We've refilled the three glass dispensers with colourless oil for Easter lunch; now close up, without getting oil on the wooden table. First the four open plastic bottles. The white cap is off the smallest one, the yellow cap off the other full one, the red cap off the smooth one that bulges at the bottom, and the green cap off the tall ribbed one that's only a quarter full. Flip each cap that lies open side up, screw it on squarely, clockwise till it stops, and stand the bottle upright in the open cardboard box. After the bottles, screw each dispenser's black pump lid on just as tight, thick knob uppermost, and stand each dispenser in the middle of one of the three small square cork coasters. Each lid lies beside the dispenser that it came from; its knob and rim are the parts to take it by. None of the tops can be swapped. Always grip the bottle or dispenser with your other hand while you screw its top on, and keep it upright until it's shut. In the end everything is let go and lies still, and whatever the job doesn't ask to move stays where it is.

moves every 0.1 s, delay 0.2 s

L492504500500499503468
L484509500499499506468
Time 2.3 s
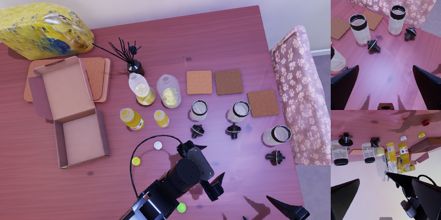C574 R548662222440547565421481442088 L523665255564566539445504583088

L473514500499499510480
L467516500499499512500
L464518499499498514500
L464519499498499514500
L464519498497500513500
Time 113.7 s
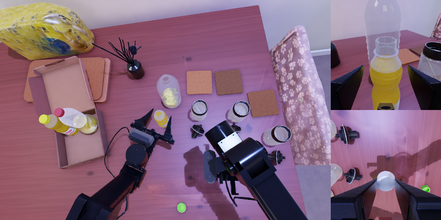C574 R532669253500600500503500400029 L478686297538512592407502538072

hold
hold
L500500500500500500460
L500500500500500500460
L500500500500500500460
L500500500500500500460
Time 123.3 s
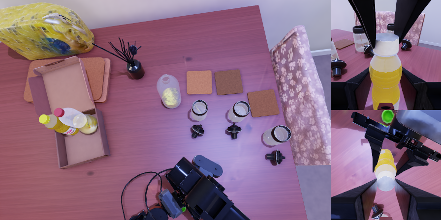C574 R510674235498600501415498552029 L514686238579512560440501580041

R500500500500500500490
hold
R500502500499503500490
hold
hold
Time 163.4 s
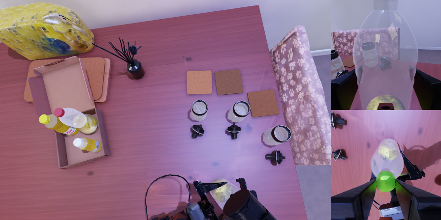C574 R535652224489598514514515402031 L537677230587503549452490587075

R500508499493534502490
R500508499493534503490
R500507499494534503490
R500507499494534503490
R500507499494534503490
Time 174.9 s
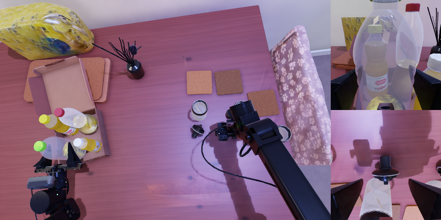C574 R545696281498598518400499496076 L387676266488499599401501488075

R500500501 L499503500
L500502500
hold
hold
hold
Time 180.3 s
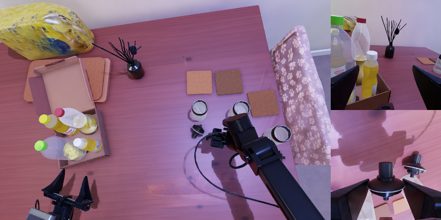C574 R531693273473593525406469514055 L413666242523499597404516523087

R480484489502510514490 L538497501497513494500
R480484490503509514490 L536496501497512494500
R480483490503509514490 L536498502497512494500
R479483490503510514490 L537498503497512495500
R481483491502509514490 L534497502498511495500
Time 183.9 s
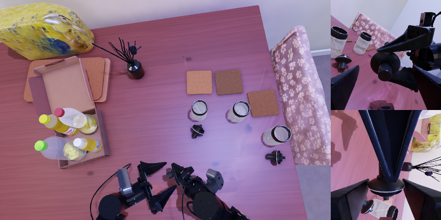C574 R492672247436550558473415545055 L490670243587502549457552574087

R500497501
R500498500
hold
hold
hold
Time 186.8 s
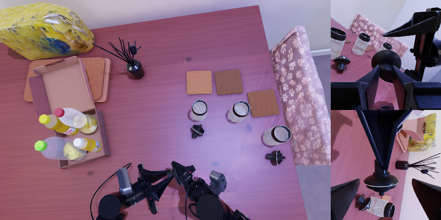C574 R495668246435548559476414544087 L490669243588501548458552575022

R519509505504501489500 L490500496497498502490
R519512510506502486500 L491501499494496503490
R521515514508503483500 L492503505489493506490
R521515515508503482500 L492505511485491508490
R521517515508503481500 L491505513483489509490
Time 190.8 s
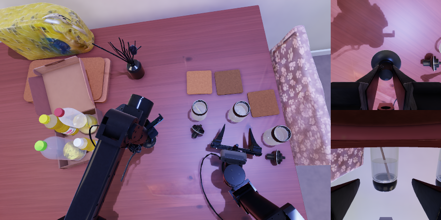C574 R546695285517512598401499517087 L467672269501600500423501437022

R501504499
R501503499
R501502500
hold
hold
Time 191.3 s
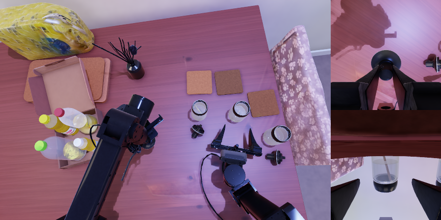C574 R547696284517513598401499517087 L466672269500600500423499437022

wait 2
R501500505
R502501510
R503503522
R503504527
R503504523
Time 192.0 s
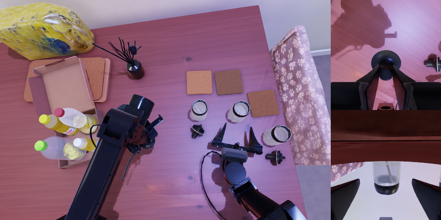C574 R548696289518512598402499518087 L466672269499600499423499437022

R502504518
R501504516
R501503515
R500503512
R500503510
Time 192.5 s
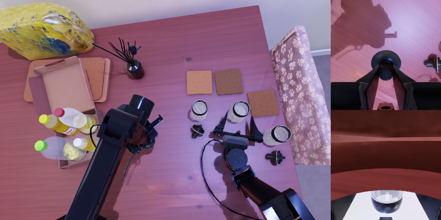C574 R549697298518512598402499518087 L466672269499600499423499437022

R500502508
R499501505
R499502505
R500502507
R501502508
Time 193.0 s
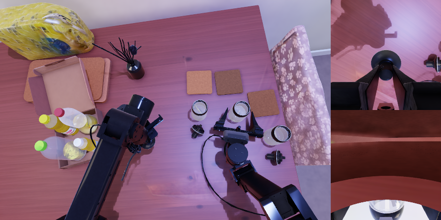C574 R550698301518512598402499518087 L466672269499600499423499437022

R500502506
R499502502
R498502501
R498501501
R498501500
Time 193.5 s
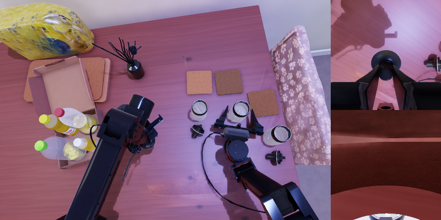C574 R550698303518513598402499518087 L466672269499600499423499437022

R498501500
R499501500500499499460
R499500500500499499460
R499500500500500500460
R500500500500500500460
R500499500500500500460
R500499500500500500460
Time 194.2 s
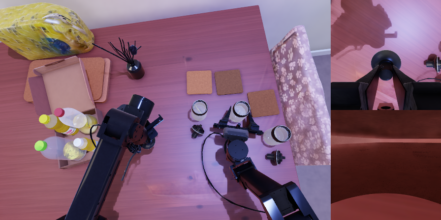C574 R550698303517513598401500517062 L466672269499600499423499437022

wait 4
R500498500
R500496500
R500492500
R499487500
R491482492502496501490
R483476485503492502490
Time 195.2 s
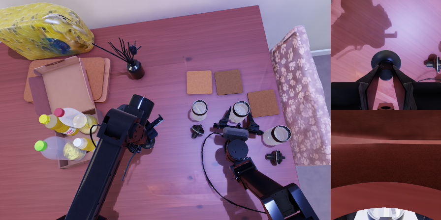C574 R550698303517515597401502517062 L466672269499600499423499437022

R477476477504488502490
R477478473504486502490
R477481471504486501490
R485481482505491502490
R485482481505491503490
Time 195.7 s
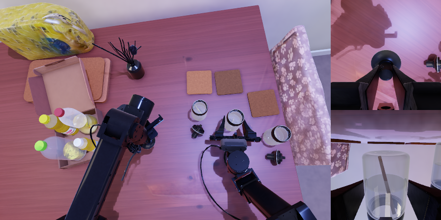C574 R542694292501518598400502501062 L466672269499600499423499437022

R484484475505490503490
R479483469505487502490
R485483481505491502490
R484484483505491503490
R481486478505489503490
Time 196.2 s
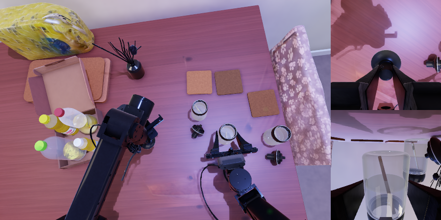C574 R534692280484518597401502483062 L466672269499600499423499437022

R474487473505486503490
R470486476505486503490
R468487479505486503490
R468487481504487504490
R466489484504487504490
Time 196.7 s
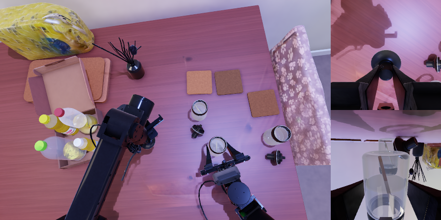C574 R524692269465518592406501465062 L466672269499600499423499437022

R463490488504487504490
R461491490504486503490
R460493492504486503490
R460495494504486503490
R461496495504486503490
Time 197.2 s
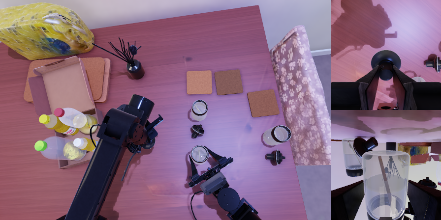C574 R506693260444517581418500443062 L466672269499600499423499437022

R461497495504486504490
R461499495504485504490
R475497497503490504490
R486495499504495504490 L502501497500501500490
R492495501504498504490 L504502495500502500490
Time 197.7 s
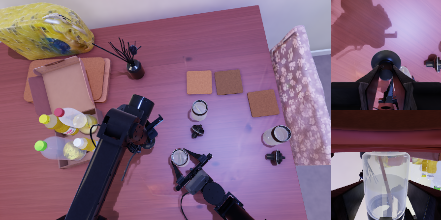C574 R491697258429517568431500428062 L466672269499600499423499437022

R494496501504498503490 L511500491501506499490
R496497501503499503490 L516497489502509499490
R498498501502499502490 L525495487502511499490
R499498501 L530494486501511499490
R499498500 L531493487501509499490
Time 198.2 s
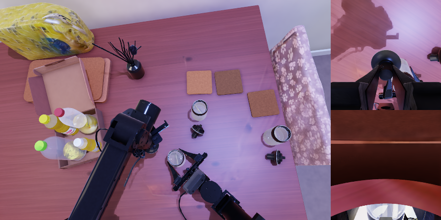C574 R488698258426515566433500426062 L471674265499600498418498443022

R499498500 L526494489500506499490
L517498493
R499498500 L513499493499502500490
R499498500 L512499492500502500490
L510499493
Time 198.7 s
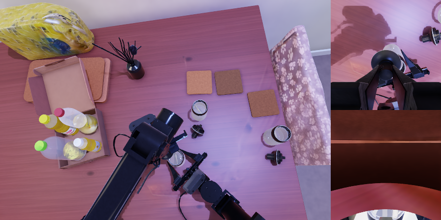C574 R488698258426514566433500425062 L483672260499600499412499453022

L508500495500502499490
L507499496500502499490
L508499495500503499490
L506499496
L506499497
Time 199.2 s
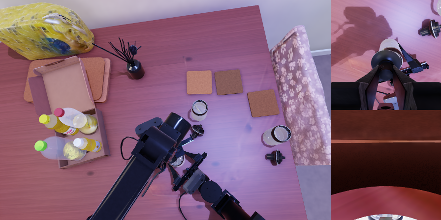C574 R488698258426514566434500425062 L487672257499600499410498456022

L506499497501502499490
L507499496
L506498497
L504496498501501499490
L502496499
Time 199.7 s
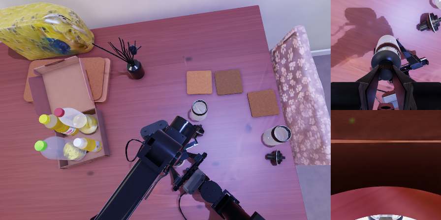C574 R488698258426514566434500425062 L489673256498600498409498458021

L501496500
L501497500
L501497500
L501497500
L500497500
L500498500
hold
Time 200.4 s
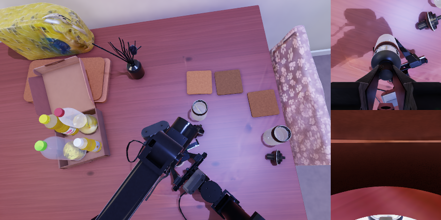C574 R488698258426514566434500425062 L490673255499600499409499459021

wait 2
L500502500
L501506500
L501511500
L501513500
L501511500
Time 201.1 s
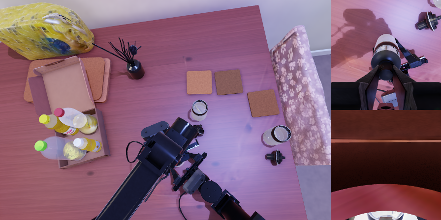C574 R488698258426514566434500425062 L490674255499600499409499459021

L501510501
L501511500500501499490
L501510500
L501507500
L501505499
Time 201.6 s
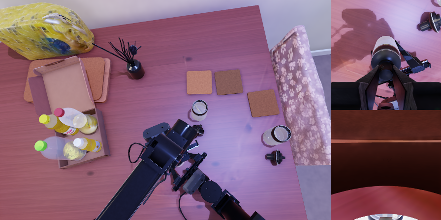C574 R488698257426514565434500425062 L490679256499600500409499459021

L501506499
L501507499
L501507499499513500490
L501508499499524501490
L501508499499532501490
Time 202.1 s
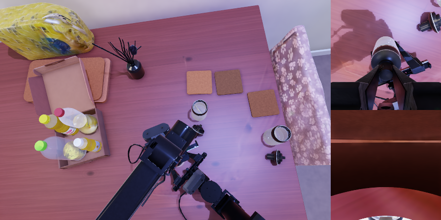C574 R488698257426514565434500425062 L490679256500600501408501461021

L501508499498534501490
L501508499498535501490
L500508499499535501490
L500509499499535502490
L500509499499535502490
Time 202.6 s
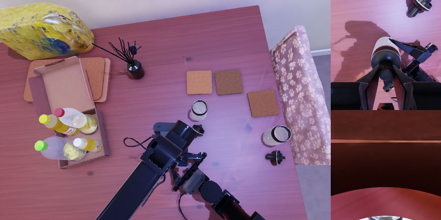C574 R488698257426514565434500425062 L490680256501600501401501511021

L499509499498535502490
L499508499498535502490
L499508499498534502490
L498509499498534503490
L498509499499535503490
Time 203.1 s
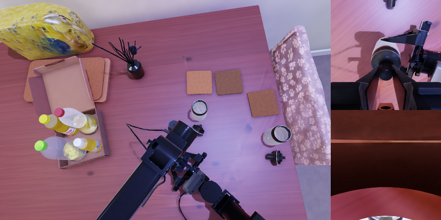C574 R488698257426514565434500425062 L491680256501600502416500555021

L498509499499535503490
L497510499499535503490
L497510499499535503490
L497510500499535503490
L496509500498535503490
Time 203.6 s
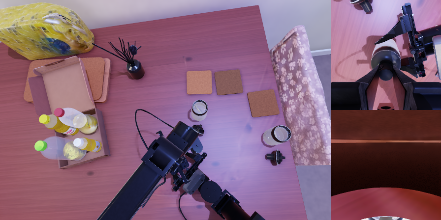C574 R488698257426514565434500425062 L492680256502600502459499591021

L496510500499535504490
L496510500499535504490
L496510501499534504490
L496509501499534503490
L496510501499535503490
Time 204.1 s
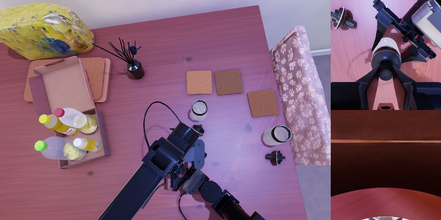C574 R488698257426514565434500425062 L492680256502600502511498599022

L500500500500500500490
R498500498 L500500500500500500490
R499500498
L500502501500503500490
L500502501
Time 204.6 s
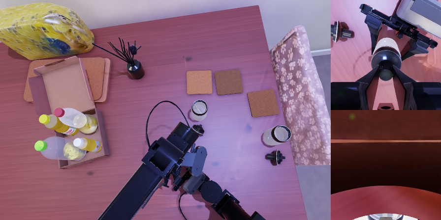C574 R488698258426514566434500425062 L493680255503600502527498596022

L500502501
L500502501500509500490
L500502501501517500490
L500502501501522501490
R498500498 L500500500500500500490
